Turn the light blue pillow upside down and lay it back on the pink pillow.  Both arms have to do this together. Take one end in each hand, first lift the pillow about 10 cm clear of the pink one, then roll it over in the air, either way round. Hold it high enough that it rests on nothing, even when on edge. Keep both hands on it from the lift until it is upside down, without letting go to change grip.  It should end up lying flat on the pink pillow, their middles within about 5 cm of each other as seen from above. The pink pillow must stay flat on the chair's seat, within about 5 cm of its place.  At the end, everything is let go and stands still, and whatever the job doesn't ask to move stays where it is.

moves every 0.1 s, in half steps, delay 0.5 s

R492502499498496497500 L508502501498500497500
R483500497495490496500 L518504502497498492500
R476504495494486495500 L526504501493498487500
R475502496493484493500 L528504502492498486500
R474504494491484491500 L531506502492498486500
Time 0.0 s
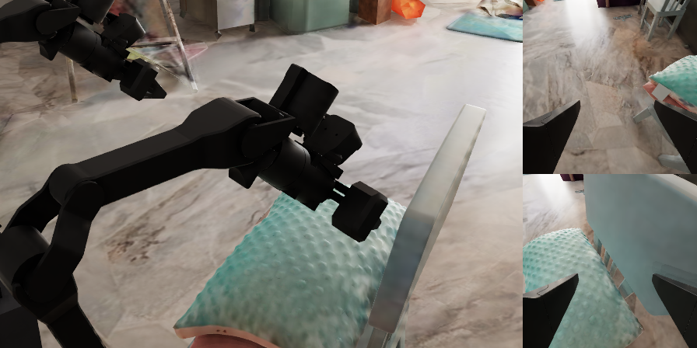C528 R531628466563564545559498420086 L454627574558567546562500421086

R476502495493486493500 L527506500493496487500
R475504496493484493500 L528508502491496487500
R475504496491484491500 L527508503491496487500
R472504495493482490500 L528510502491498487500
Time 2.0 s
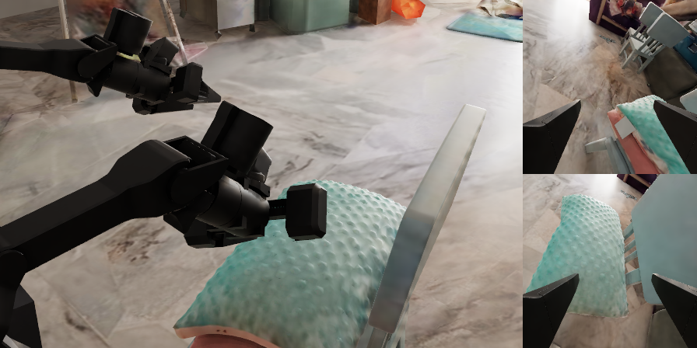C528 R509633462551561560586462466086 L479636575580548536558452435086

R480508497493486490500 L520514500489498488500
R483508497494486492500 L518514502490500490500
R480510497495484489500 L520518500489500488500
R478514494493482487500 L521522502488498487500
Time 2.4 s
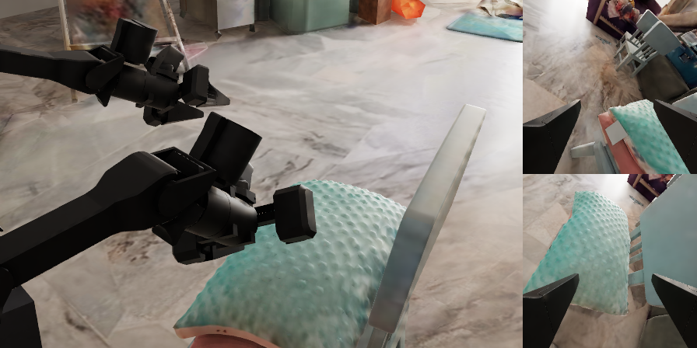C528 R505634461548560563586455477086 L484639576584544533554442439086

R480510497495486489500 L518516502489498488500
R482512496496486491500 L518516502490500490500
R480514497495484489500 L520520500487502489500
R479514495493484487500 L520524500486502488500
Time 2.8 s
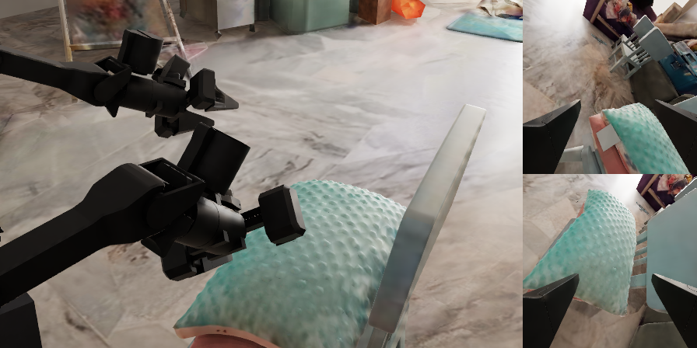C528 R501636461545560566585448489086 L488642576587539531550434444086

R483512497495486489500 L517518500489500488500
R485512496496486488500 L517520500490500490500
R485514496495484486500 L517520500487500489500
R483516497493484487500 L518522502486500488500
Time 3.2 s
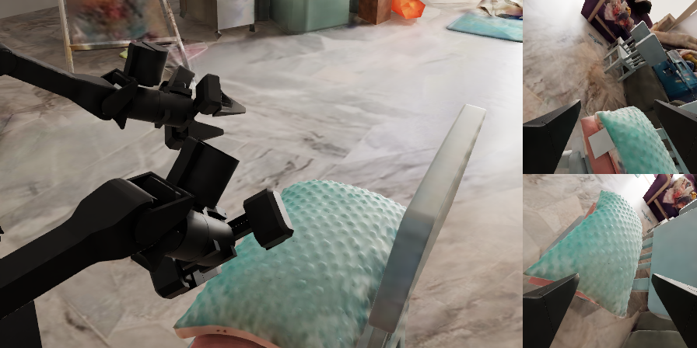C528 R497639460542559569581442500086 L491646577589534529545426450086

R484514499493486487500 L516518501489500488500
R486514498495486486500 L514522499487502489500
R488516497495484486500 L514524499487502489500
R489518498494484485500 L516524501486502488500
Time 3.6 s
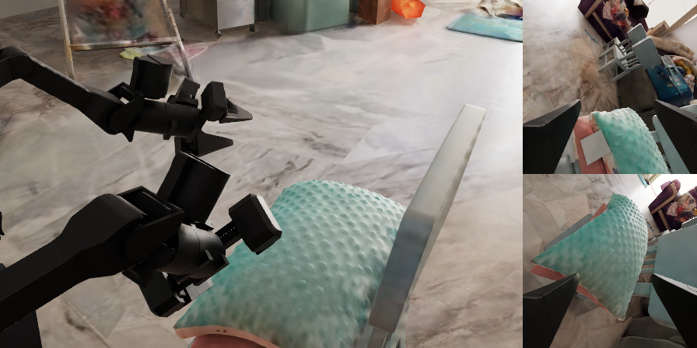C528 R493641460540558571576435511086 L495650577592529526538419457086

R490514500496486488500 L513522501487500489500
R492516499496488488500 L513522498487502489500
R493516497495488486500 L514526499487502489500
R492520499494484485500 L513526501486502488500
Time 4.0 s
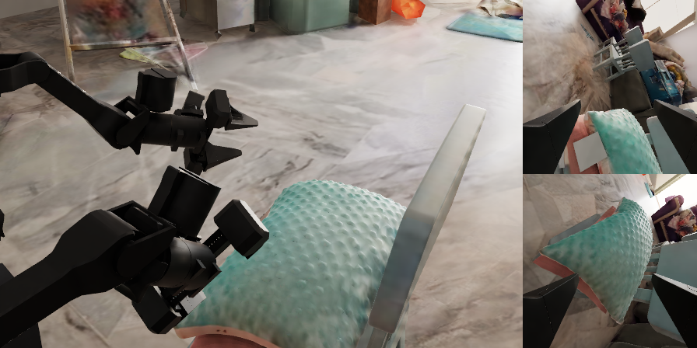C528 R490644459537558573568430521086 L498655576594524523531412464086

R494514499495488486500 L510522500487502489500
R496516501495488486500 L510522500487502489500
R494514502497488485500 L510524500489504491500
R496516498495488486500 L510524500489504491500
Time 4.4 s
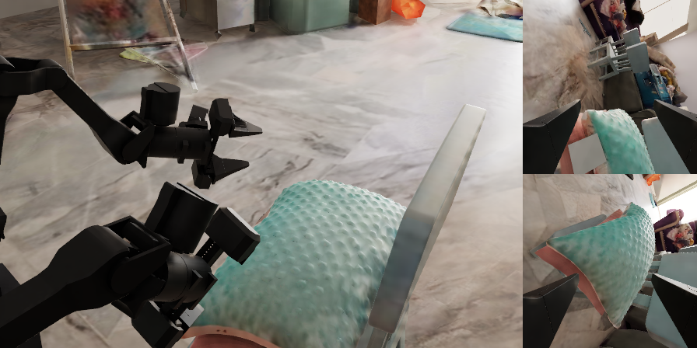C528 R488648459535557574559425530086 L501660577596519521524407472086

R494514499496490488500 L508522501489502491500
R497512500497492490500 L507518500490502493500
R496512501499492491500 L506514498493502493500
R500508500499494491500 L504514499494502495500
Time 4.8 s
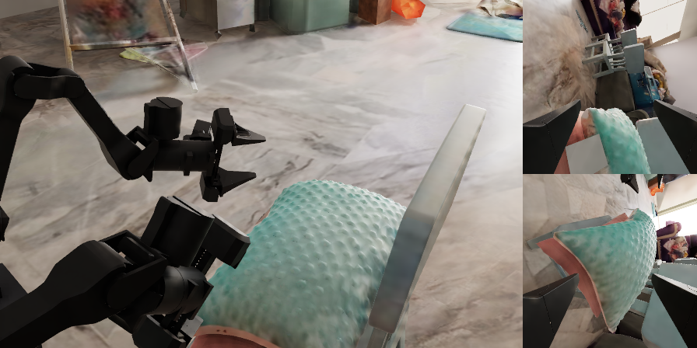C528 R487650459535555576547420536086 L503665576597513518517403480086

R498508501497492492500 L504514499494502495500
R498508501497494492500 L506512501494502495500
R497508500497494492500 L504512499494502495500
R497506500500496493500 L504508499495502496500
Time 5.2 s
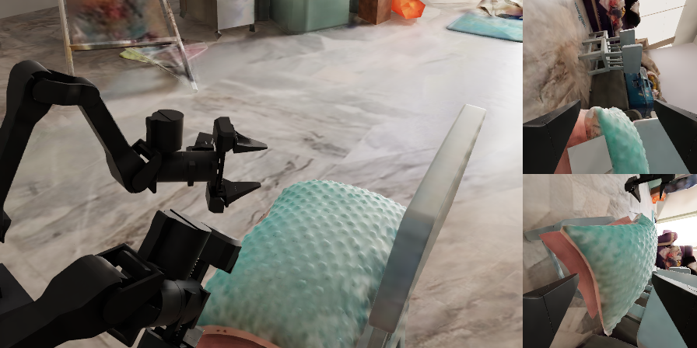C528 R486653459534554577539417541086 L505669576598509516511401487086

R500506500498496494500 L503508500495502496500
R498506501499496496500 L503508500
R500506500499496496500 L503508500496500498500
R500506500499496496500 L503508500495500496500
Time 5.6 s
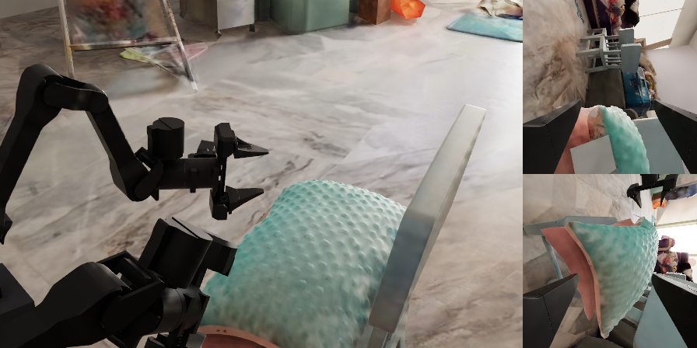C528 R485655459533554577533417544086 L506672576599506515508401491086

R498506501499496496500 L503508500495502496500
R498506501499496496500 L503508498
R500506500499496496500 L503508500496502498500
R500504500498496494500 L503510500495502496500
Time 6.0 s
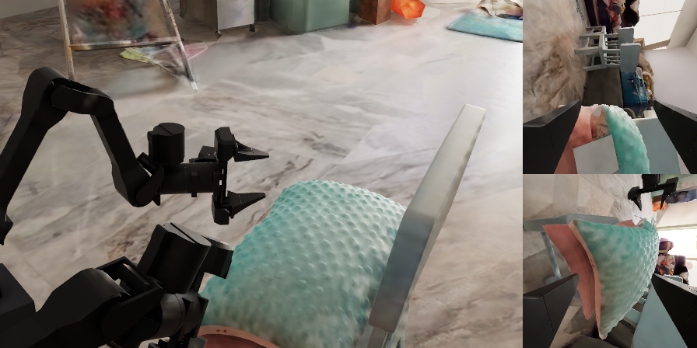C528 R485656459533553578529416545086 L506673576599505514506400494086

R498504501498496494500 L503508500496502495500
R500504500 L503508500496500495500
R502504499499498496500 L503504500
hold
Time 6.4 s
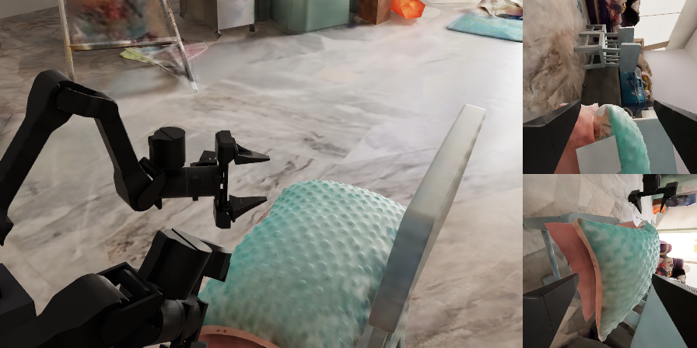C528 R485658459533553578525415547086 L507675576599504513504400496086

hold
hold
hold
R500512503499500498495 L509502499500502500495
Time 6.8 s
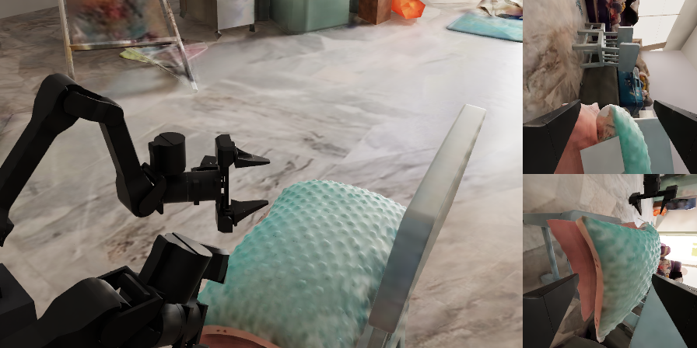C528 R485659459533553578522415548086 L507677576599501512501400499086

R501524504498498497495 L519506496500504500495
R502520503499498498493 L518504494500504500492
R502516503500496497500 L520504493500504500492
R502520506501494494500 L525504494500504500495
R503524508500496493500 L530504493500504500492
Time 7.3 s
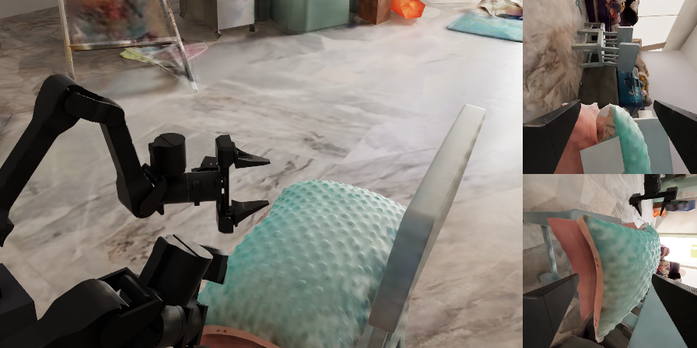C528 R484659460532552579520415549084 L508677576599501512501400499084

R504520509501496494500 L528504495500504500492
R502512506 L519504496500502500492
R505510506502496496500 L519502496500502500492
R504508509501496494500 L525502497498502501495
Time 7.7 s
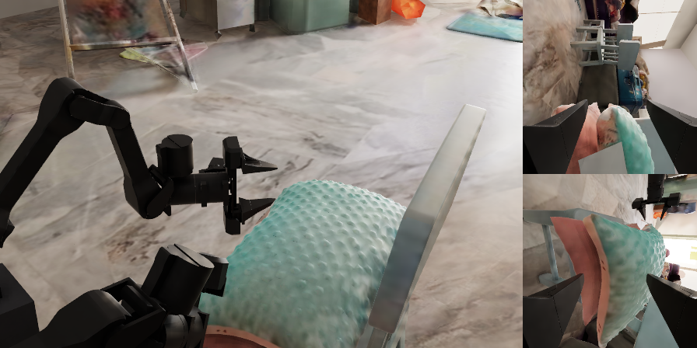C528 R485664460532552579517415549077 L512678575600501509501400499071

R505508511503496493500 L531500495500504500494
R503506510503496493500 L528500495500504500492
R505506511503496493500 L526502496
R505504514503494493500 L528502495500504500500
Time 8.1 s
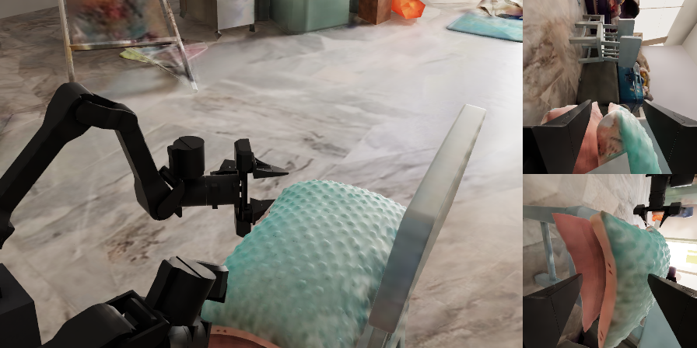C528 R485667462531551580514414549077 L517678574600501507501400499051

R507504513504496492500 L526502496
R503502510504496495500 L520500498
R503500508 L516500498500502503500
R502500503 L507500500500502503495
